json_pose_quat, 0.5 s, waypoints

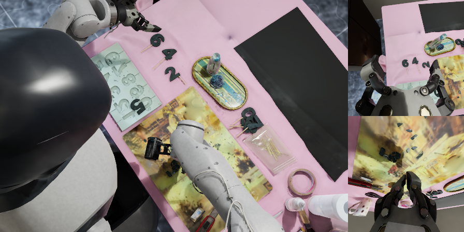R 296 -111 64, 0 0 -100, 73 68 0, 1. L 462 294 221, 81 -14 -57, -16 -99 1, 121. Camera 170 -217 1206, 15 20 -97, 80 -60 0
{"right": {"position": [0.296, -0.111, 0.064], "rotation": [0.000, -0.400, -0.916, -0.002], "gripper": 0.001}, "left": {"position": [0.462, 0.294, 0.221], "rotation": [0.041, 0.883, -0.070, 0.463], "gripper": 0.121}}

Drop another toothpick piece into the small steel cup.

{"right": {"position": [0.325, -0.184, 0.070], "rotation": [0.002, -0.338, -0.941, -0.001], "gripper": 0.000}}
